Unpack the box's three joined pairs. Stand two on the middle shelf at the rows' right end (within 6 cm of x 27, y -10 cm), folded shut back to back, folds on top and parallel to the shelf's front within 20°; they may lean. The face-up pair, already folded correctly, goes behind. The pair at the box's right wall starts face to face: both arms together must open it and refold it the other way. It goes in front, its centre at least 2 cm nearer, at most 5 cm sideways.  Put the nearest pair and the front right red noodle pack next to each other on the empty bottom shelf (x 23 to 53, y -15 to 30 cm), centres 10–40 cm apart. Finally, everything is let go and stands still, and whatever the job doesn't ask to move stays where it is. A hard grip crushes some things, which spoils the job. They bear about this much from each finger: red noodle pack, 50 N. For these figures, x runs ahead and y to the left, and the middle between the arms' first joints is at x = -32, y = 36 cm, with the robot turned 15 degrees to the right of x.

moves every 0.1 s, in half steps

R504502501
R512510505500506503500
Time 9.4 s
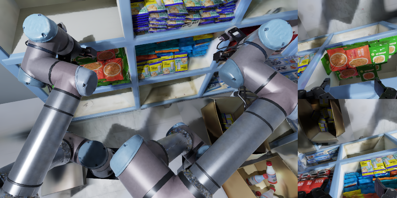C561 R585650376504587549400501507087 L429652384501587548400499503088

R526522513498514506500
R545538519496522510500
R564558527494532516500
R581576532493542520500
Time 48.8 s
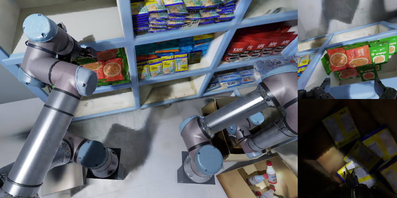C561 R656806350508599508423501564010 L429652384501587548400499503088

R484406539510508519490
R474386544511510523490
R463366548513512525490
R451350550513514528490
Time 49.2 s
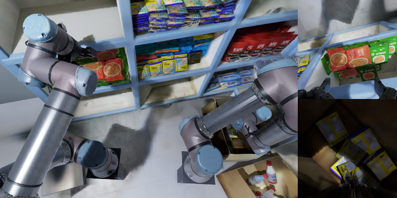C561 R653794355500599513426491567010 L429652384501587548400499503088

R435336549513516530490
R419326546513518533490
R406320542512518535490
R392316538512518535490
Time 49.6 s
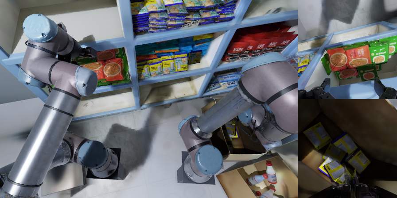C561 R644774361487597518433478571010 L429652384501587548400499503088

R383318533509518535490
R377324527509518535490
R375332520508518534490
R376346516508518531490
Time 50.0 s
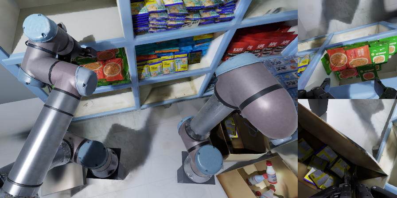C561 R630753364475594523443466575010 L429652384501587548400499503088

R383362511506516527490
R396384506504514522490
R412406502503512518490
R435432501502508513490
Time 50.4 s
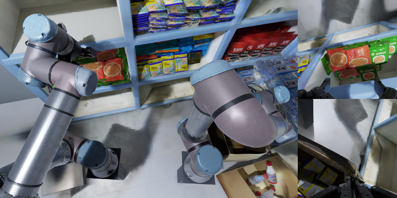C561 R617738365467590527451459577010 L429652384501587548400499503088

R457456500503506508490
R476474500
R487488499
R494494500
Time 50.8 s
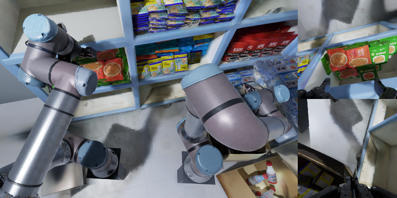C561 R613734365465589528454457577010 L429652384501587548400499503088

hold
hold
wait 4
R495496503497500503490
R475482516494502510490
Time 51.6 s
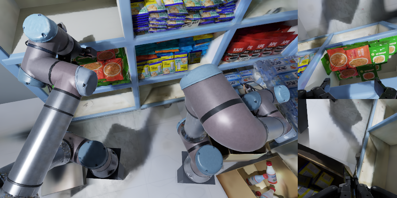C561 R613734365465589529454457578010 L429652384501587548400499503088

R445462532486504519490
R407436548478506531490
R368408559467510540490
R331382561456512547490
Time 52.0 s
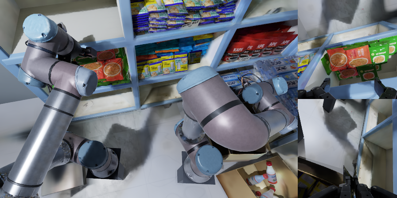C561 R603727370455587523461458582010 L429652384501587548400499503088

R301360556446514549490
R280342543438514549490
R326374528450510536490
R321368512447508533490
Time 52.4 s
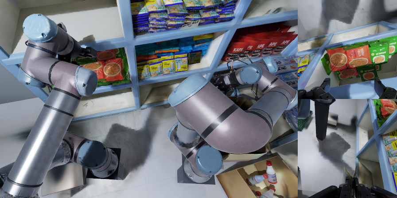C561 R580711376440579507473472592010 L429652384501587548400499503088

R326368498445508526490
R325366486442506523490
R342376480446504519490
R374402479457504513490
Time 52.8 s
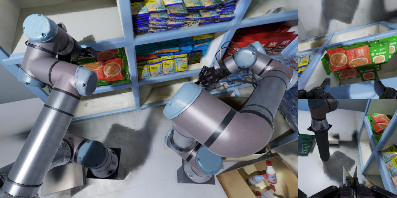C561 R562697376432573493478489597010 L429652384501587548400499503088

R415432484471502509490
R451460489483500504490
R474478493492500503490
R487488497
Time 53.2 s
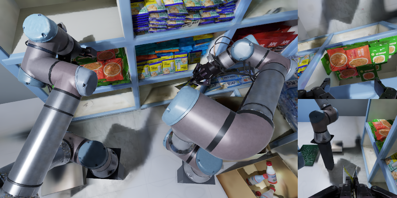C561 R552689374430570485479499598010 L429652384501587548400499503088

R493494499
R496496499
hold
hold
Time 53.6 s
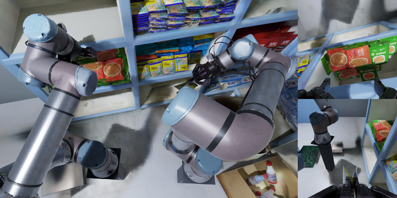C561 R551689374429569485479500598010 L429652384501587548400499503088

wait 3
L501500501
L507502504500498497500
L515506508501494493500
L525510514499490489500
L537514519500486484500
L548518524500482479500
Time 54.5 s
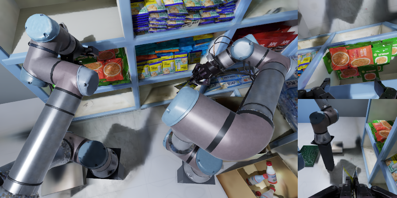C561 R551689374429569485479500598010 L431653386503587549400503500088

L560522529500478473500
L571526531498474469500
L583530533498470466500
L593534534496468462500
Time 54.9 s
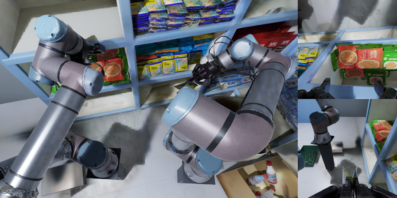C561 R551689374429569485479500598010 L439655389508587549402515489088

L601538534495464458500
L608540532493462454500
L615544530490460451500
L623546527487458448500
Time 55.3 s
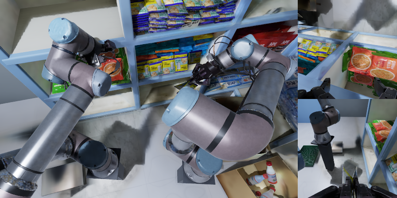C561 R551689374429569485479500598010 L452660393517586549409533474088

L630548522483456447500
L634550517481456446500
L638550510477454445500
L641552504474454445500
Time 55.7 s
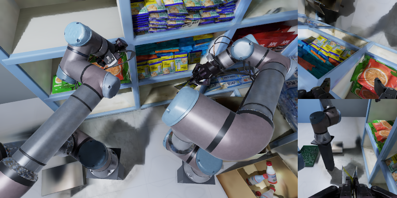C561 R551689374429569485479500598010 L468666396527584547425549455088

L643552496470454444500
L642554490467454444500
L642554482464454444500
L640554475463454446500
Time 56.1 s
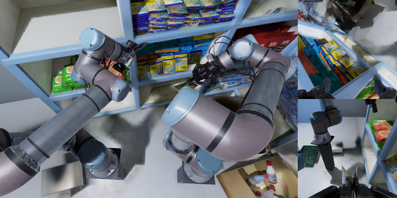C561 R551689374429569485479500598010 L485672395538582542448557436088

L637552466459456447500
L634552461457456449500
L628550455455458452500
L622550450452460455500
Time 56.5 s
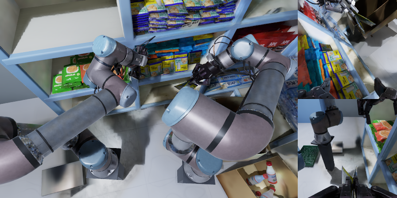C561 R551689374429569485479500598010 L501678391549580536474552419088

L617548446452462458500
L610546442452464460500
L604544440452466463500
L594540439453468466500
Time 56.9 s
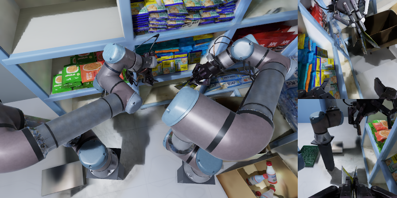C561 R551689374429569485479500598010 L514683384557577529495538408088

L587538438454470470500
L577534440454472473500
L570532442457474476500
L562528445460478478500
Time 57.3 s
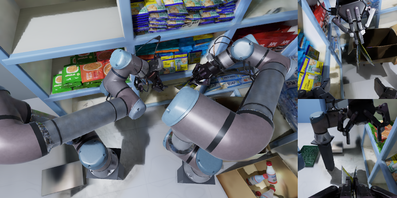C561 R551689374429569485479500598010 L524688377563574522511519402088

L555526450465480482500
L545522455469484486500
L537518461474486487500
L529514470478490491500
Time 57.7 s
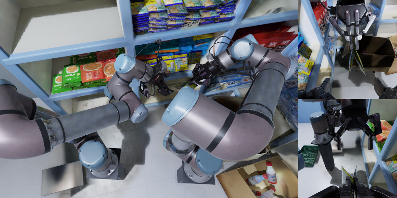C561 R551689374429569485479500598010 L530690372566573517518507402088

L520510478484492494500
L512506487490496496500
L507504493494498498500
L504504496
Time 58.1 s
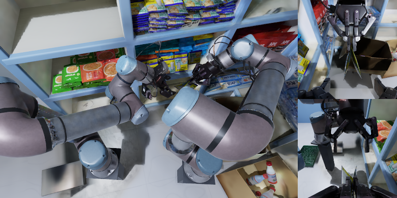C561 R551689374429569485479500598010 L532691370568572515521500402088

L503502497
hold
hold
hold
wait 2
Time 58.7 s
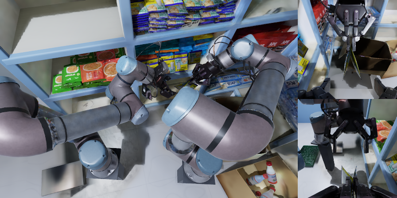C561 R551689374429569485479500598010 L532691370568572514521499402088

L503504505504504504460
L508506512507508507460
L511510518509512511460
L515510522511514512490
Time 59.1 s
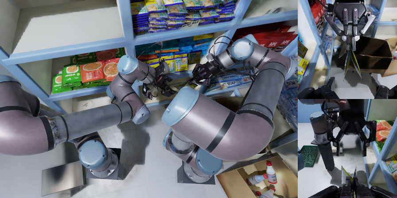C561 R551689374429569485479500598010 L533692370567573514518502402063

L516512525512516513460
L517512526512516513462
L513510522509512511470
L512510519506510508471
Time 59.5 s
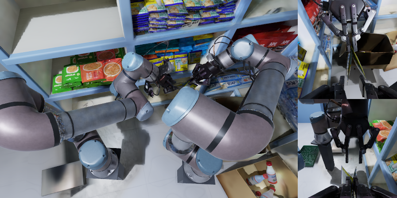C561 R551689374429569485479500598010 L535694373564576513512507401025

L511512515506508505486
L512512513504506504500
L510512509504504504500
L510510509
